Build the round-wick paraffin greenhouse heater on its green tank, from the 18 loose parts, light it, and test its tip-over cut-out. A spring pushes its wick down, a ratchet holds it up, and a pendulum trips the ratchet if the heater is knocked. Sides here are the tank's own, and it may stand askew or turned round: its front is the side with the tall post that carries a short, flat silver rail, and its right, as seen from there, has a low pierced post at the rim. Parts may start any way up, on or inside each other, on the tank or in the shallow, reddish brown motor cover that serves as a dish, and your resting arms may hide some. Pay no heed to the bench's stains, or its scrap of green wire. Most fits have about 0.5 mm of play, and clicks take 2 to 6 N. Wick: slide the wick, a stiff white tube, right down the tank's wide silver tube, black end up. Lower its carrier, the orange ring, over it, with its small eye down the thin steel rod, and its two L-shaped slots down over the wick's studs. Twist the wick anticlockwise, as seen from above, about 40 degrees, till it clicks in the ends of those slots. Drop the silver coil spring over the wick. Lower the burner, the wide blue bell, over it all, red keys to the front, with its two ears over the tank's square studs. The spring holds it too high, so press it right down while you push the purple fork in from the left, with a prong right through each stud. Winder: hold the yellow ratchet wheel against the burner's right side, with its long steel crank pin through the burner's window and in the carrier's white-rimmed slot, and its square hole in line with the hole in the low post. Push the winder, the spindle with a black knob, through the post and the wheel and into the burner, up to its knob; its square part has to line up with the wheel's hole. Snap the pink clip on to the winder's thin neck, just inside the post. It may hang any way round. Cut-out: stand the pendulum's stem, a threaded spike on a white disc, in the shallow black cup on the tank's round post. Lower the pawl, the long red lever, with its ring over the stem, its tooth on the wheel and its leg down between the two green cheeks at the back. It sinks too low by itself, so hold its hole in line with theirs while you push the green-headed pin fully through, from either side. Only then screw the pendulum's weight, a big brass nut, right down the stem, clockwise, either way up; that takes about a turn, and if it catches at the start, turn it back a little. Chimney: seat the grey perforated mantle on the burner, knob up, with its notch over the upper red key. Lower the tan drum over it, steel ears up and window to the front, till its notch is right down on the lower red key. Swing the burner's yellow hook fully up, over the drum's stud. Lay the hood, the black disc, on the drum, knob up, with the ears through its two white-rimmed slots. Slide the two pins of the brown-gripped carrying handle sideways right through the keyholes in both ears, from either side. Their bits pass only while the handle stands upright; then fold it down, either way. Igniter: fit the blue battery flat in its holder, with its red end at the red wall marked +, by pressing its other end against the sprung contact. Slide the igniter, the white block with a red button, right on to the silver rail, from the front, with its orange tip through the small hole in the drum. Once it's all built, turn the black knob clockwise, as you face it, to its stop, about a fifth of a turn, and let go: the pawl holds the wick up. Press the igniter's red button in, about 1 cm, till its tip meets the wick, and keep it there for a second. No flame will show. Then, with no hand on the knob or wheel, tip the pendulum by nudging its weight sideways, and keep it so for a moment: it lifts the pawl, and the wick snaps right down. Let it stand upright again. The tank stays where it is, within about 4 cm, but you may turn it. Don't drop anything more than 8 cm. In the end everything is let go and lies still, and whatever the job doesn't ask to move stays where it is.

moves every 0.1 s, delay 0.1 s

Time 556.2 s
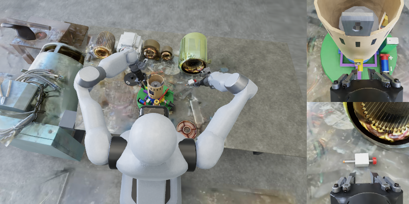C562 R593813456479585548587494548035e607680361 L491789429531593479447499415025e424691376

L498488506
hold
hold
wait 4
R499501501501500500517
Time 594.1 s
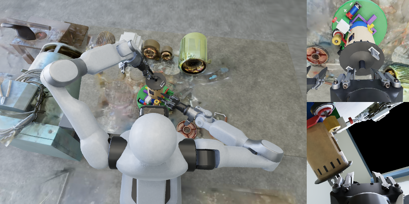C562 R514751390413499550454463419047e641726293 L506743425549587510482499598037e416646352

R512505499501500498500e502494492
R509504500501500498500e501495494
R506503501e501497496
R503502500e500499498
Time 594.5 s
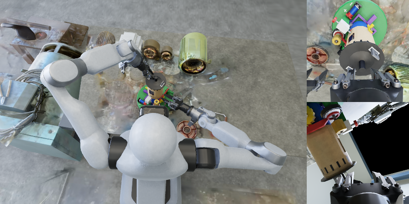C562 R519753390413501550453465419047e642724289 L506743425549587510482499598037e416646352

hold
hold
hold
hold
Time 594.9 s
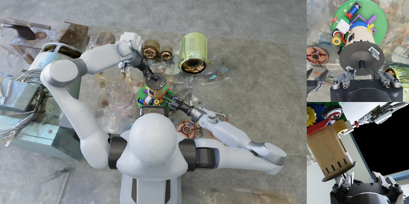C562 R519753390414501550453465419047e642724289 L506743425549587510482499598037e416646352

R500502502500501499500e500501499
R502506505499503498500e498507497
R505510510498505498500e495515492
R510516516498508497500e492522488
R519523522498511496500e490527482
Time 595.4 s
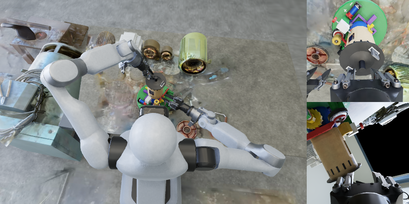C562 R521757393416505555447465423047e641728286 L506743425549587510482499598037e416646352

R530529525497515495500e486529475
R545537527495519493500e483529467
R561544524493521491500e480526460
R579550518492525489500e477522454
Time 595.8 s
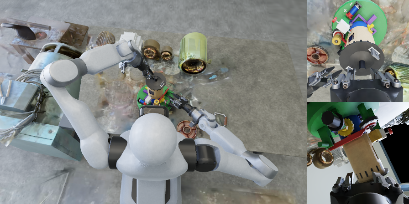C562 R535771403432516572428468439047e634739275 L506743425549587510482499598037e416646352

R596556508490528486500e474516449
R609560492488528485500e472509446
R620557475487528484500e472501446
R624554458485528483500e472494448
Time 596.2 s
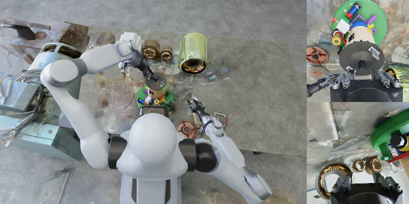C562 R575795405470539587405480476047e624745255 L506743425549587510482499598037e416646352

R619544446485526482500e473490453
R607533440487523483500e475487459
R589522441489519486500e479486467
R567514450490514490500e484488476
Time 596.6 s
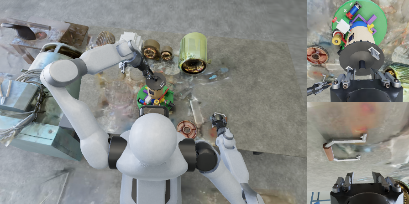C562 R626814381516560578401506516047e613741237 L506743425549587510482499598037e416646352

R540507469494509494500e490493486
R516502488498504497500e496497495
R503501496
hold
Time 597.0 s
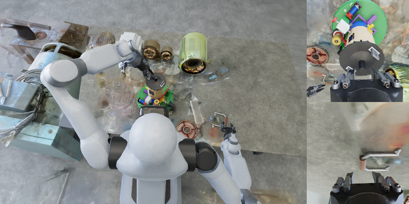C562 R636816373525563573403512523047e609738232 L506743425549587510482499598037e416646352

hold
hold
hold
R500502501500500501489
R501504502499500501489
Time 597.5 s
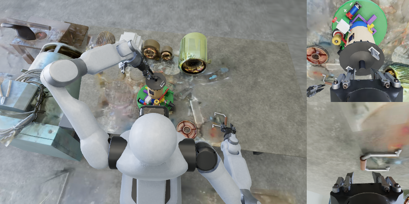C562 R636816373525563573403512523045e609738232 L506743425549587510482499598037e416646352

R501505502498500501493
R500504503
R500504503498500501500
R500505503
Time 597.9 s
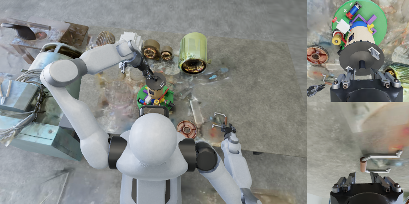C562 R636817373525565572403512523036e610739233 L506743425549587510482499598037e416646352

R501503504498499501500
R501505503
R501503504499500501500
R500504503498500502500
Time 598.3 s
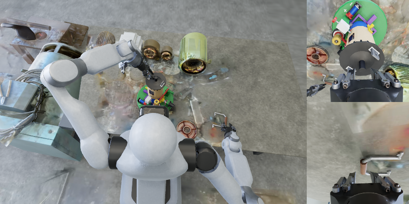C562 R637819374523568570403511522036e612739235 L506743425549587510482499598037e416646352

R500504504
R501504504498500501500
R500505503
R501502505
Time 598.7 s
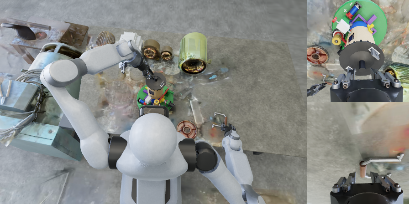C562 R637821375522570568403510521036e614740237 L506743425549587510482499598037e416646352

R501504504
R501504504
R501503504
R501503505
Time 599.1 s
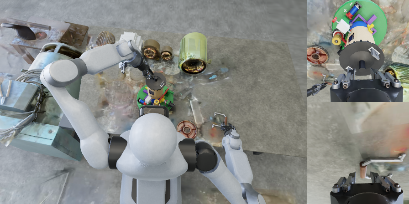C562 R637822376522570568403510521036e614741238 L506743425549587510482499598037e416646352

R501503505
R501503504
R501503504
R501503505
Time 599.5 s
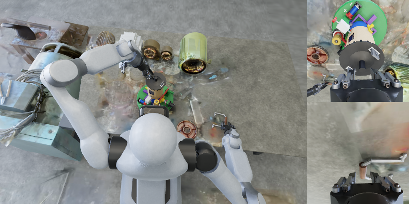C562 R637823378522570568403510522036e615742240 L506743425549587510482499598037e416646352

R502503505
R502503504
R501504504
R501503505
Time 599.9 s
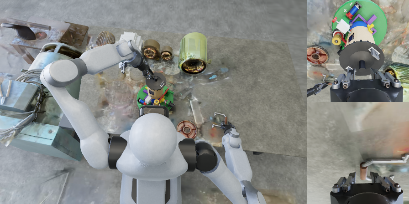C562 R638825379522570568403510522036e615743241 L506743425549587510482499598037e416646352

R501502504
R500501503501500500463
R499501502501499500463
R499501501500499500476
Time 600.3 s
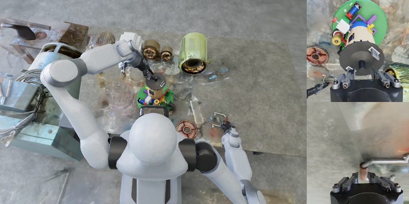C562 R638825380522570568403510521021e616744242 L506743425549587510482499598037e416646352

R500501500499500500483
R500501500500500500483
R500501500500500500483
hold
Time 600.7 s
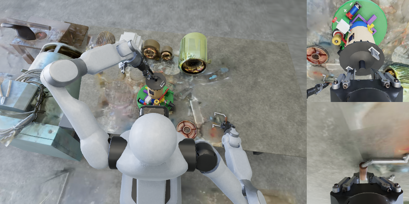C562 R638825380522570568403510521018e616744242 L506743425549587510482499598037e415646351

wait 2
L493487505500499497500e491500494
L473453515501496490500e470502479
L446414526504493482500e448506460
L429397525506493479500e440513450
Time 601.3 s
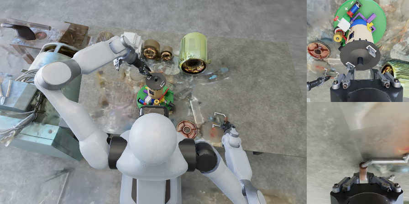C562 R638825380522570568403510521018e616744242 L499731427557582510480502598037e408647347

L428408514506494480500e448518454
L449439505504496486500e467515468
L477475502502498494500e487507487
L496495501
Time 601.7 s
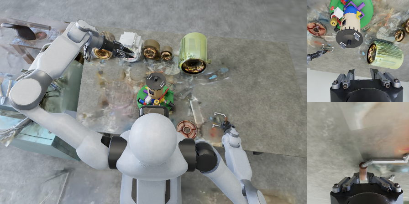C562 R638825380522570568403510521018e616744242 L475701431573566519474502596037e390653331

hold
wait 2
R500483499
R500466499
R501470503
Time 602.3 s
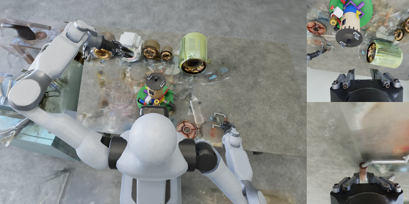C562 R638822379522571567403509521018e616743241 L474701431573565519474502596037e389653331

R501486504
R501497501
R501497501
R501497501
R501497501
R501498501
R501498501
R501498501
R500498501
R500498501
R501498501
R501498501
R500498501
hold
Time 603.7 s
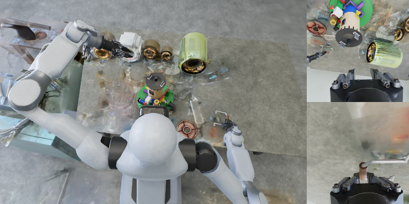C562 R638817380522570568403510521018e616741240 L474701431574565519474501596037e389653331

hold
R497499502501500501490e500501500
R488499506502500505490e500502502
R476498511503499510490e500504503
R463494518505498514490e501506505
R453491522507498518490e501507507
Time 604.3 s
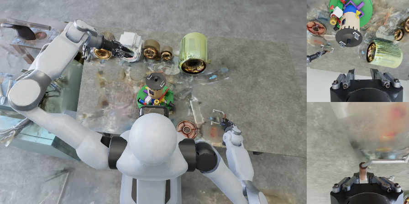C562 R631816383514570570402499521018e616742241 L474701431574565519474501596037e389653331

R445487526508498521490e501508508
R439481527509497524490e501509510
R434472529510497526490e501509511
R434466528510497528490e501510512
